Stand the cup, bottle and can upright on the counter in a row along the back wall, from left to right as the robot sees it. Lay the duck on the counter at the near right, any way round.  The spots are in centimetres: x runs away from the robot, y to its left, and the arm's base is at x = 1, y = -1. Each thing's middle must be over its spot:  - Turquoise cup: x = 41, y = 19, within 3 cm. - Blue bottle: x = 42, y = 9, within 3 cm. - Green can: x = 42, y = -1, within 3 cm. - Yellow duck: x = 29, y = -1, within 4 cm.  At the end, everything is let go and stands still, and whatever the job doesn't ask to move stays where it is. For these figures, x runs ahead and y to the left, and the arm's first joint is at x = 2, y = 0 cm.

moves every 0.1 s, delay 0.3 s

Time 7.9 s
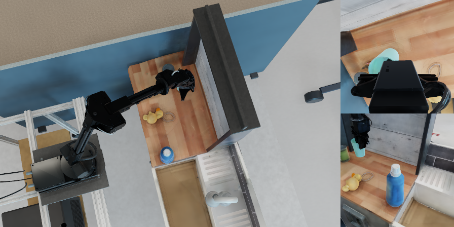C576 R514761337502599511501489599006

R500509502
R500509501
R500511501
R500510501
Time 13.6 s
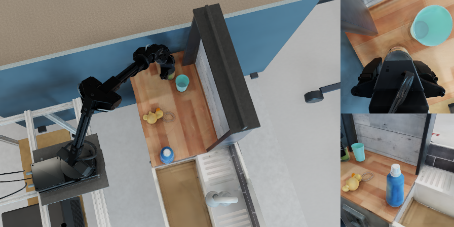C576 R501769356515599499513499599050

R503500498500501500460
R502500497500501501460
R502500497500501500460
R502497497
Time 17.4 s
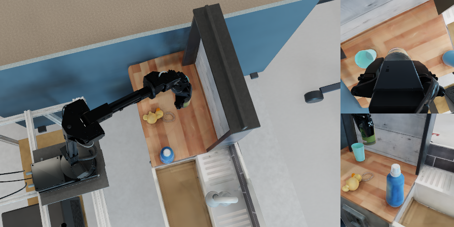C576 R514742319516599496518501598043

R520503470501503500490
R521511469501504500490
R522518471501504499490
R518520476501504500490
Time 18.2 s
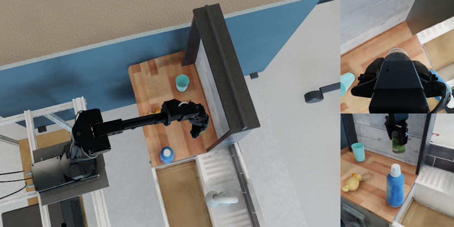C576 R527748299517598496523500597043

R501523496
R501522499
R499522498
R498519498
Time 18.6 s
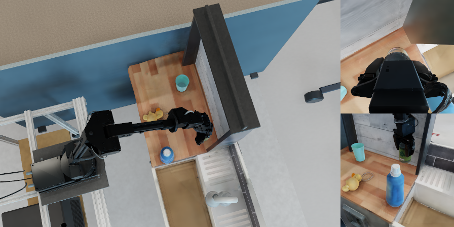C576 R530756297518598496524500597043

R499515499500502500490
R500513499
R499510499
R499510499
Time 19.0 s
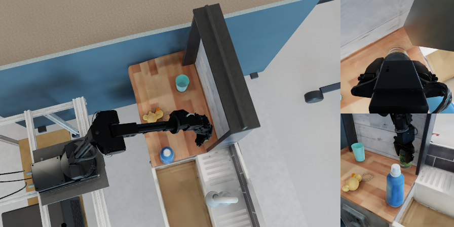C576 R530762297518598496524499597043

R499511500
R499512499
R498511499
R498508499500501501514
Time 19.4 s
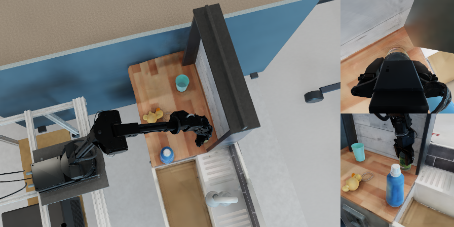C576 R530765297518598497524499597043

R499506500500501501509
R499505500500501500507
R499505500
R500504500
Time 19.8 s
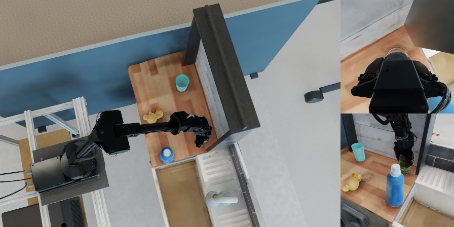C576 R530767297518598496524499597049

R499504500
R499503500
R499502500
hold
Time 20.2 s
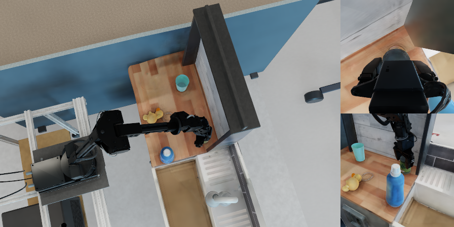C576 R530767297518598497525499597050

hold
hold
hold
R500494503
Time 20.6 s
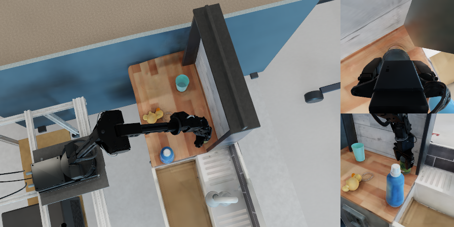C576 R530768297518598497525499597050

R500488505
R499480505
R497474504
R494468499501498499500
R491464495501496499500
R485468485500494499500
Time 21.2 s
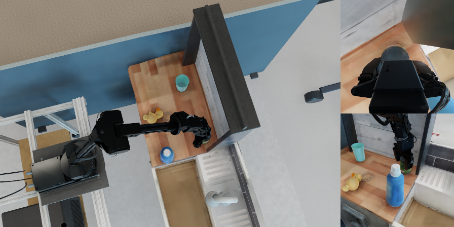C576 R528765296514599495527501596050

R480475479500494499500
R478477474500495499500
R487483483
R484483486501497499496
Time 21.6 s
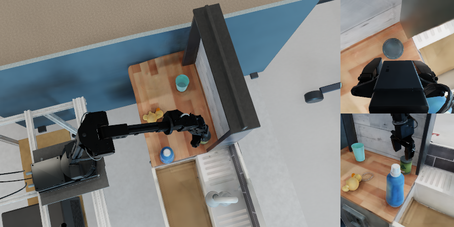C576 R523754293517598496518501598050

R476482486501494500500
R472479484500494499500
R482483488500497499500
R482487493501497500500
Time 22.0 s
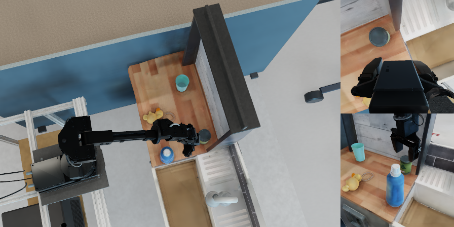C576 R516748286517598498511501599047

R480489495501496500500
R480489495500497500500
R484489497500498499500
R486492497500498500500
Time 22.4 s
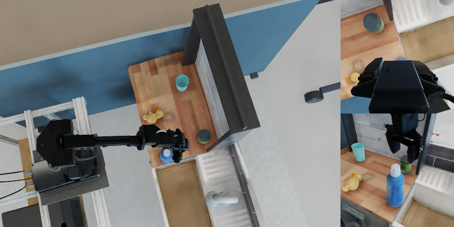C576 R508743282518598498505501600047

R489493498
R492497498501498500500
R493501499
R493503498
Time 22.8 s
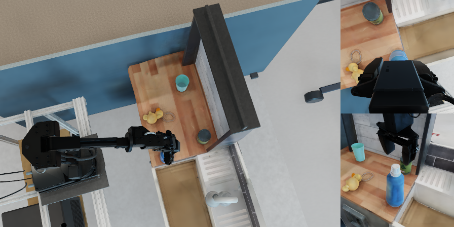C576 R503740281519598498503501600047

R494503499500499500500
R496503499
R498501500
hold
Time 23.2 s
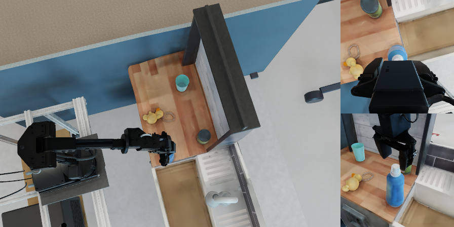C576 R500742280517598499501501600047

R500498500
R500498500
R500498500
R500498500
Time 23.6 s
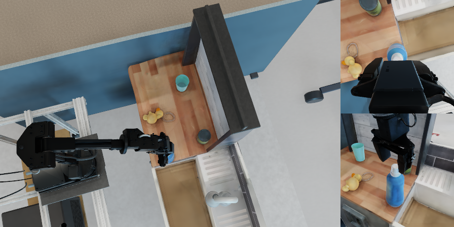C576 R500743280517598499501501600047

hold
hold
hold
hold
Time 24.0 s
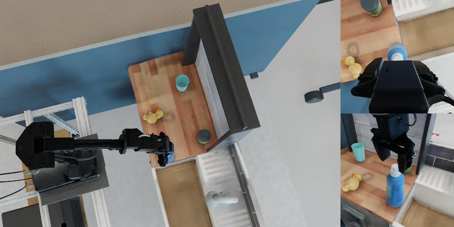C576 R500742280518598499500501600047

R500503499
R500505498
R501509499
R502513499
R502515500
R501516500
